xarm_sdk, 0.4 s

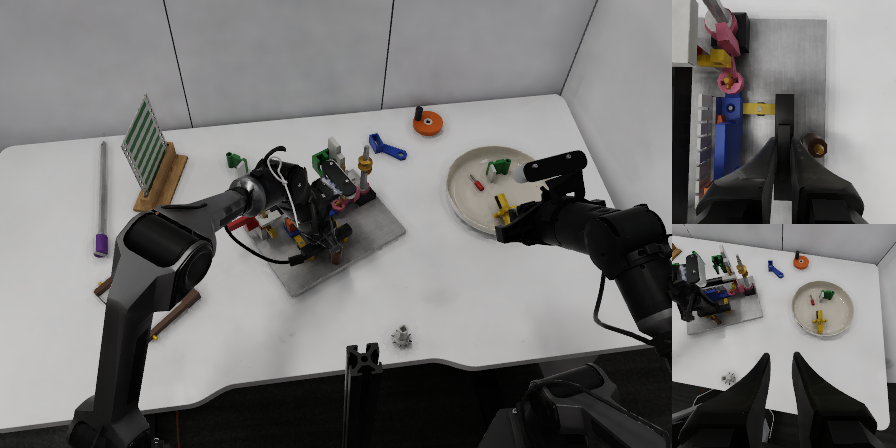R 208 -268 302, 68 15 -72, 21 -98 -1, 19. L 363 -10 59, 15 -31 -94, -88 -47 1, 10. Camera -291 43 1039, 57 -6 -82, -10 -99 0
right.set_servo_cartesian([208.2, -267.7, 302.2, -179.1, -43.8, 11.4])
right.set_gripper_position(160)
left.set_servo_cartesian([363.5, -9.5, 58.7, 179.2, -20.2, -61.9])
left.set_gripper_position(84)

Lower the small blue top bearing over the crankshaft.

right.set_servo_cartesian([275.4, -250.4, 316.1, -178.9, -43.7, 11.3])
right.set_gripper_position(299)
left.set_servo_cartesian([362.1, -6.2, 64.5, 179.2, -20.2, -61.9])
left.set_gripper_position(212)
